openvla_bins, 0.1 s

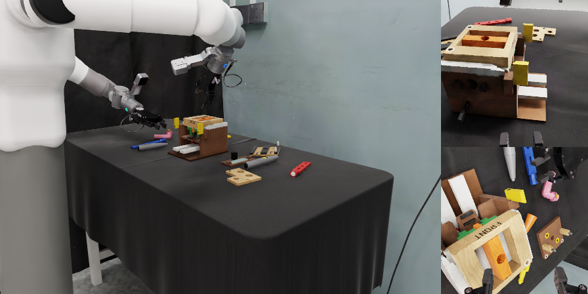R -63 -168 1242, -36 60 72, -33 -80 50, 64. L -227 -81 1368, 73 47 -49, -63 18 -76, 27. Camera 360, -1 -97 -26

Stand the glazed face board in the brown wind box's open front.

130 129 124 136 132 153 234 128 128 128 128 128 128 99
